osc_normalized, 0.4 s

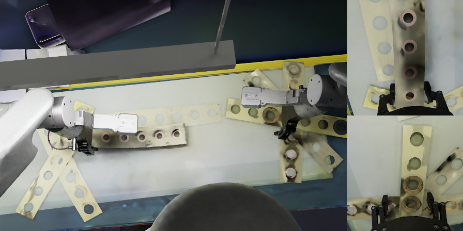R 320 -226 49, 3 18 -98, 99 -16 1, 70. L 314 231 41, -2 -16 -99, -100 6 1, 53. Camera 113 51 1118, 21 -2 -98, -9 -100 0

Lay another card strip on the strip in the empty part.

[-0.054, -0.335, 0.001, -0.003, 0.008, -0.071, -1.00, 0.039, -0.281, -0.010, -0.003, 0.001, 0.062, -0.19]
